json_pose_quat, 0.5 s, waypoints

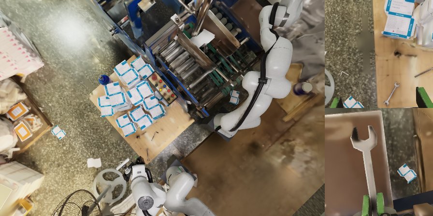R 275 -968 374, -13 -28 -95, -99 9 11, 11. L 350 361 405, 46 1 -89, -3 -100 -3, 88. Camera 380 50 1466, 5 -6 -100, -74 -68 0
{"right": {"position": [0.275, -0.968, 0.374], "rotation": [0.143, 0.671, -0.726, 0.059], "gripper": 0.011}, "left": {"position": [0.350, 0.361, 0.405], "rotation": [0.012, -0.972, 0.018, -0.236], "gripper": 0.088}}

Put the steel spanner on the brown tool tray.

{"right": {"position": [0.262, -0.976, 0.308], "rotation": [0.144, 0.671, -0.725, 0.061], "gripper": 0.000}}
